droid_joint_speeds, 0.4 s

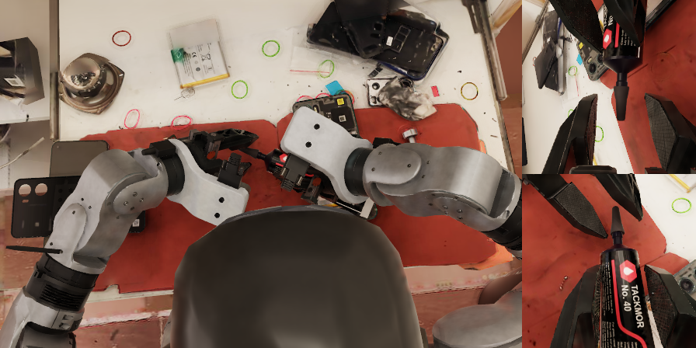R joints -33 -50 26 -40 65 66 -4, 232 -28 64, 36 62 -69, 86 -51 -1, 30. L joints -19 36 -18 -21 27 -11 -60, 248 14 58, 30 -75 -59, -63 31 -71, 34. Camera 44 20 731, 26 -3 -97, -10 -100 0

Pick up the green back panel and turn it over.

[0.00, 0.00, 0.00, 0.00, 0.00, 0.00, 0.00, 1.00, 0.22, 0.39, 0.45, -0.23, -0.50, 0.00, -0.25, 0.42]
